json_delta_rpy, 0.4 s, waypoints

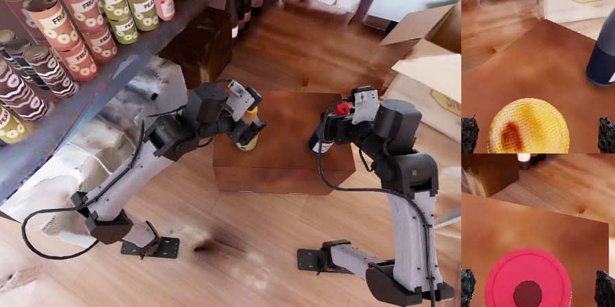R 312 -228 440, 85 26 -46, 29 -96 0, 81. L 295 -4 434, 58 -70 -42, -77 -63 -2, 81. Camera -120 29 975, 48 3 -88, 8 -100 1

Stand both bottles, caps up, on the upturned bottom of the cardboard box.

{"right": {"position": {"x": -51.3, "y": -12.5, "z": 46.4}, "rotation": {"roll": 1.2, "pitch": -4.9, "yaw": 2.5}, "grip": 0.89}, "left": {"position": {"x": -29.4, "y": 43.1, "z": 35.5}, "rotation": {"roll": -1.6, "pitch": -2.5, "yaw": 1.1}, "grip": 0.90}}
